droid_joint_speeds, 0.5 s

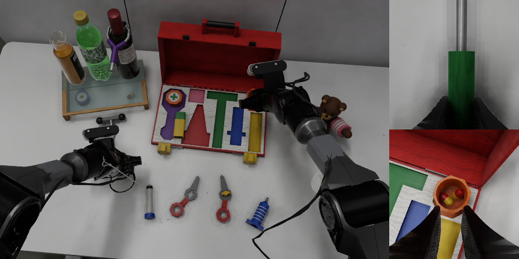R joints 18 121 -89 -6 29 4, 512 -139 101, 55 18 -82, 30 -95 0, 18. L joints -25 104 -46 29 24 -64, 314 212 19, 26 7 -96, 27 -96 0, 20. Camera 4 -22 954, 42 4 -91, 10 -99 0

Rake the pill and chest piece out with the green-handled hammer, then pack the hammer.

[0.00, 0.00, 0.00, 0.00, 0.00, 0.00, 0.82, 0.07, 0.05, -0.09, -0.06, 0.02, 0.12, 1.00]
